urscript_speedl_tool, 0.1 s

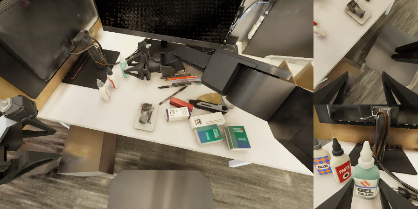R -116 412 411, -98 17 4, 4 -3 100, 41. L -217 291 73, 43 87 24, 49 0 -87, 56. Base. Camera 461, 0 87 50, 100 0 0

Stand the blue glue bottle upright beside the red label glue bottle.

speedl(in_tool([0.016, 0.012, -0.001, -0.02, 0.01, -0.03]), a=5) # right
rq_move(98) # right
speedl(in_tool([0.000, 0.000, 0.000, 0.00, 0.00, 0.00]), a=5) # left
rq_move(109) # left
set_base([0.000, 0.000, 0.00])
